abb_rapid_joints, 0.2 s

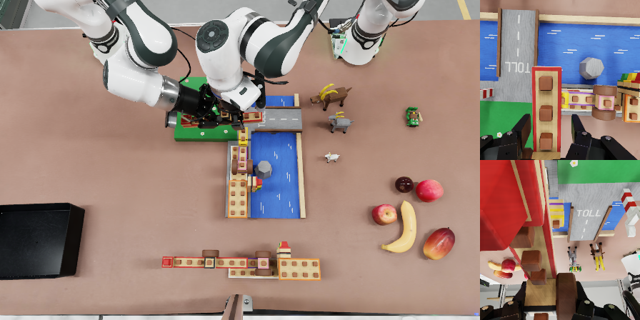R joints 17 8 25 -125 79 146 68, 424 -18 256, -2 79 -61, -100 -1 2, 52. L joints -74 31 28 -82 -8 104 -136, 437 24 244, 0 14 -99, 100 1 0, 52. Camera 855 34 1047, -33 -1 -94, 0 100 -2
T_ROB_R: MoveAbsJ [17.3,8.0,24.8,-124.5,79.3,145.7,67.8], vmax, fine, tool0;
T_ROB_R: g_MoveTo 51.9;
T_ROB_L: MoveAbsJ [-74.1,30.8,28.5,-82.1,-8.2,104.4,-136.4], vmax, fine, tool0;
T_ROB_L: g_MoveTo 51.6;

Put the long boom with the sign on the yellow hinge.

T_ROB_R: g_MoveTo 12.0;
T_ROB_L: MoveAbsJ [-74.0,30.0,28.4,-82.6,-9.0,104.3,-135.5], vmax, fine, tool0;
T_ROB_L: g_MoveTo 51.1;
